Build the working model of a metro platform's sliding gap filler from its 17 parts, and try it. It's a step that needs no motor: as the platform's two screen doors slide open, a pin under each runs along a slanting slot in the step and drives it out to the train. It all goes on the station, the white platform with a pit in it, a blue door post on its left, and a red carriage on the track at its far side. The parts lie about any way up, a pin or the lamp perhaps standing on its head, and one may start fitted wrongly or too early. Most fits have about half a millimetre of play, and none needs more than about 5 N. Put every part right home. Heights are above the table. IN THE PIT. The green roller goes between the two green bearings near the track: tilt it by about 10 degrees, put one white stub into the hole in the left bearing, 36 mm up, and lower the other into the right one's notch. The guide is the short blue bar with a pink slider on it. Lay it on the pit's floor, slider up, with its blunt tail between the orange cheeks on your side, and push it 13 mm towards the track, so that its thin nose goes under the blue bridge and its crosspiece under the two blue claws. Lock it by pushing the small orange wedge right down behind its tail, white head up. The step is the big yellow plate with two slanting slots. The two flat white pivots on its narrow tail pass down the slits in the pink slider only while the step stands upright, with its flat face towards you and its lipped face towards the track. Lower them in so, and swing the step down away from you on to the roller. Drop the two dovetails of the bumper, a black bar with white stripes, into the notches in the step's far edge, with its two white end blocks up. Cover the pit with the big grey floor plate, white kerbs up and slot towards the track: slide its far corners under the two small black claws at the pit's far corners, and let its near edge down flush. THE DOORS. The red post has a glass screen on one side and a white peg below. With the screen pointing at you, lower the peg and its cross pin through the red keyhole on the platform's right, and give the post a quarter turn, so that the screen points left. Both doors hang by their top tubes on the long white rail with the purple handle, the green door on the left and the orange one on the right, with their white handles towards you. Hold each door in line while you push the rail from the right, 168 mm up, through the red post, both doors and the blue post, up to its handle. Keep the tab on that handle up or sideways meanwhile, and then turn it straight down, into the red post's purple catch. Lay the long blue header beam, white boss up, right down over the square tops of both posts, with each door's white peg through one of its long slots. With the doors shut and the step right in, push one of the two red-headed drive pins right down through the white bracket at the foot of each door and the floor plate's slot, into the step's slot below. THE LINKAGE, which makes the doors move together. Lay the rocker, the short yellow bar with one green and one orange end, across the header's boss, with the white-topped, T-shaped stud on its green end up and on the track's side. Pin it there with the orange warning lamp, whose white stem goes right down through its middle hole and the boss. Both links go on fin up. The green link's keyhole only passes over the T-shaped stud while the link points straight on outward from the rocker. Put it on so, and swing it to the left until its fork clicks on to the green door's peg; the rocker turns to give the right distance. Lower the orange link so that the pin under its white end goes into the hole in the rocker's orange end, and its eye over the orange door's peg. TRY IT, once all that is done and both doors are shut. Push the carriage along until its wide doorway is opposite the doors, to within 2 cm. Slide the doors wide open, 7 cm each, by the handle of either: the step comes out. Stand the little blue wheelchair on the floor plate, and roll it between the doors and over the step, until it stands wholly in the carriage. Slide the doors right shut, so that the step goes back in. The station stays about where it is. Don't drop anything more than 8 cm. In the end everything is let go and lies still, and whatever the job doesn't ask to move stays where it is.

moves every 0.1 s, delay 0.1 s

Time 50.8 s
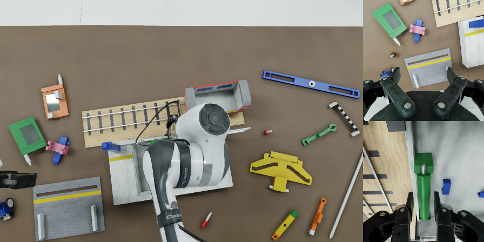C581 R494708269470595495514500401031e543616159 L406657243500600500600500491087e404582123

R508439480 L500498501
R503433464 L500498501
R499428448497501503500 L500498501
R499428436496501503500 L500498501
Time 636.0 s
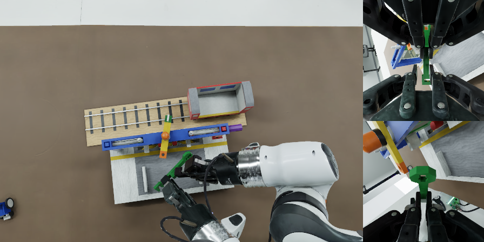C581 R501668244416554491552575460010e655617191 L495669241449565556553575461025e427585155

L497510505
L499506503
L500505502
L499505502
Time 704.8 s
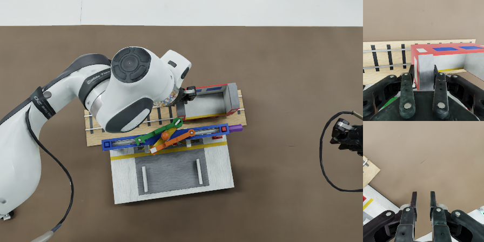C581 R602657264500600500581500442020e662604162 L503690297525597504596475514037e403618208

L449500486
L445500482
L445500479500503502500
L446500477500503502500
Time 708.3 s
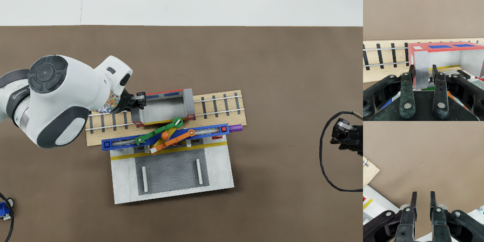C581 R602657264500600500581500442020e662603162 L471684292527596504595473514037e383605193

L495417492506500504500
L495412485509499507500
L496413478512498509489e523454446
L497417474514497511489e527453440
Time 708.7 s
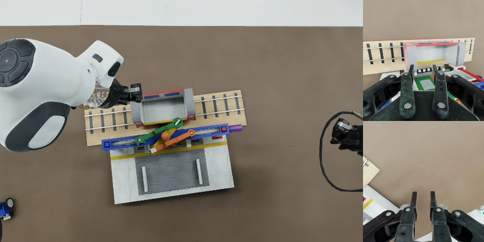C581 R602657264500600500581500442020e662603162 L473661292529595510595470511037e383601187

L496426472516496512489
L495436470517495514500
L496452467518494514500
L497464466519493514500
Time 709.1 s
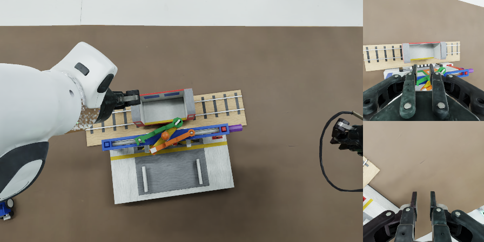C581 R602657264500600500581500442020e662603162 L475635284524594525596473507025e387590173

L498477466522493514500
L500485467525493513500
L504500464528493511500
L506511459529494510500
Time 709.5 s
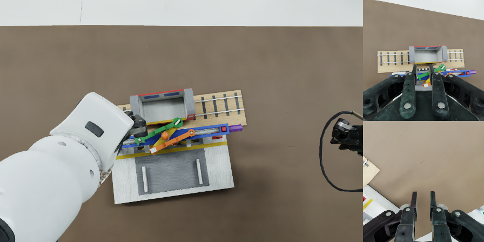C581 R602657264500600500581500442020e662603162 L477625272507587549599487509025e385585158

L506533456528496509500
L504550456527497508500
L502566462524498506500
L500575467521498505500
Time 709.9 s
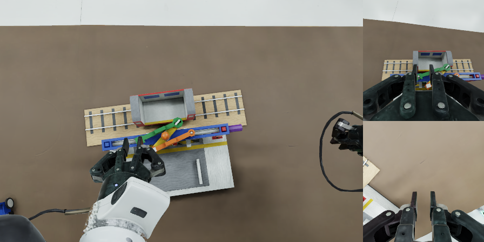C581 R602657264500600500581500442020e662603162 L480634262496573569599495511025e383585151

L499578474517498504500e503499500
L500578479516498504500e515497507
L502574484514498503500
L506571488513498503500
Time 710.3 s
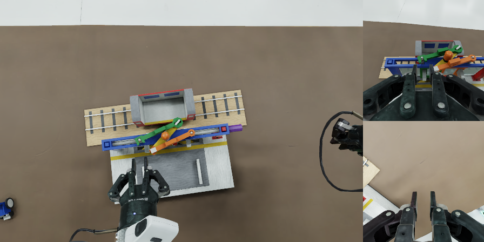C581 R602657264500600500581500442020e662603162 L480662251491560580599499512025e385584150

L506559499511498503500
L507549508510499503500
L507533519508500502500
L506521525507500501500
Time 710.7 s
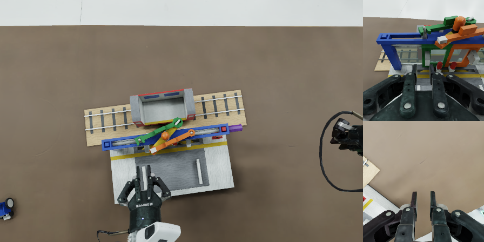C581 R602657264500600500581500442020e662603162 L479680249488554583599502514025e394582152

L506508523505500500500
L507499519505500499500e516500506
L509493516505501498500
L510492512505501498500
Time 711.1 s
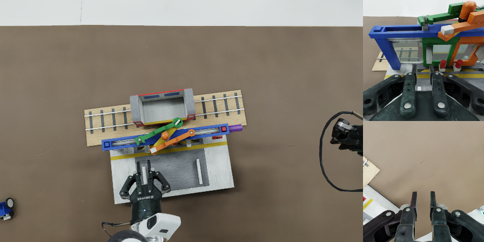C581 R602657264500600500581500442020e662603162 L478684251486554583599503514025e400582152

L510492510505501498500
L510491509505501498500
L508493508504501499500
L505496506
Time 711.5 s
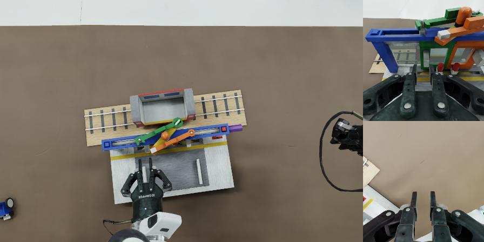C581 R602657264500600500581500442020e662603162 L480682253488552585599501513025e400582153

L502499504
L500501502
L500502501
hold
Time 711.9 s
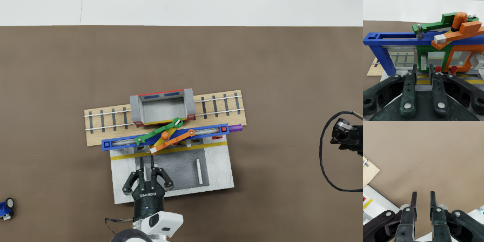C581 R602657264500600500581500442020e662603162 L481682254488551586599501513025e401582154

hold
hold
hold
hold
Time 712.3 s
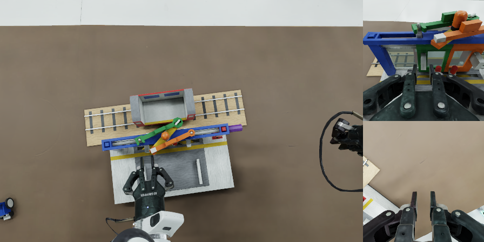C581 R602657264500600500581500442020e662603162 L481682254488550586599501513025e402582154

L498503506
L498507512
L498509516
L499511517
L500510515
L500510514
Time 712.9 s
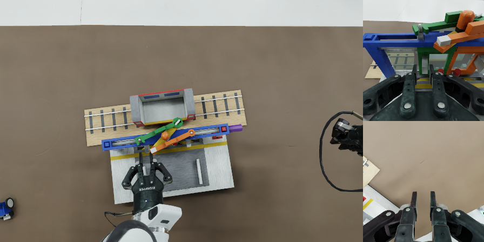C581 R602657264500600500581500442020e662603162 L480684258488550586599501514025e404582154

L501507510
L501505506
L498503503
L494502501
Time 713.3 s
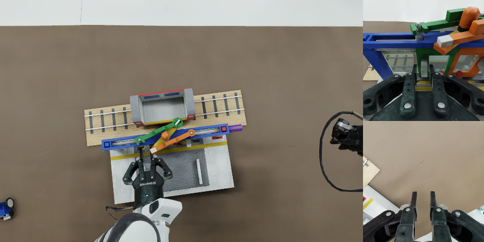C581 R602657264500600500581500442020e662603162 L480685261487550586599501514025e408582154

L490502500
L486502499
L481503497
L477503494
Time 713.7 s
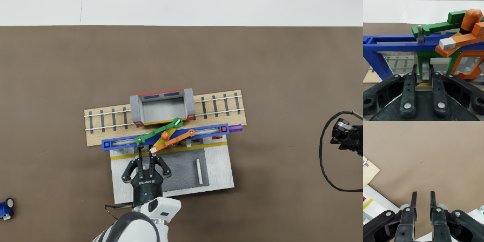C581 R602657264500600500581500442020e662603162 L478685262487549586599502514025e408582154

L480503492
L483502491497500498500
L485502490497499498500
L487502491497500498500
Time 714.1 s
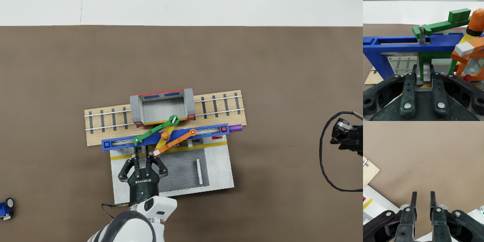C581 R602657264500600500581500442020e662603162 L476685262487548587599502514025e406582154

L488502491498500498500
L488502491
L489502491
L492500493
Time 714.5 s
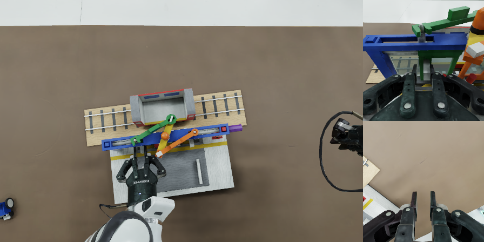C581 R602657264500600500581500442020e662603162 L474686261487549586599502514025e404582154

L496498495
L499497497
L502497499
L503498501
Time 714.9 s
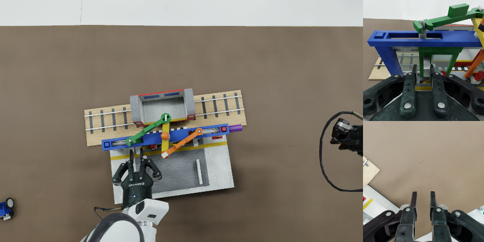C581 R602657264500600500581500442020e662603162 L472686260488551585599499514026e400582154

L503499503
L503499503
L503499504
L503499504
L503499504
